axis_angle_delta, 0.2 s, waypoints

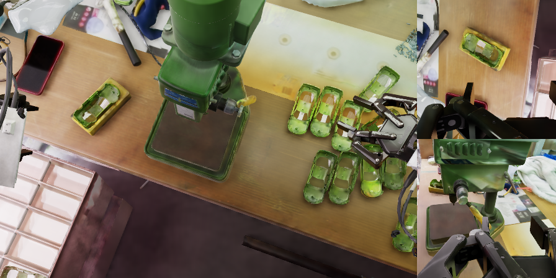R 388 -264 328, 58 73 -37, 81 -58 12, 53. L 395 357 232, 38 -30 -88, -87 21 -45, 88. Camera 104 0 1097, 29 0 -96, -1 -100 0

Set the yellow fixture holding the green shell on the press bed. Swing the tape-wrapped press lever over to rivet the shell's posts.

right position: 1.4 3.6 -3.7; rotation: 0.63 0.70 -0.34 48.4; gripper: 5.2
left position: 1.7 -0.3 -5.5; rotation: -0.61 0.21 0.77 24.6
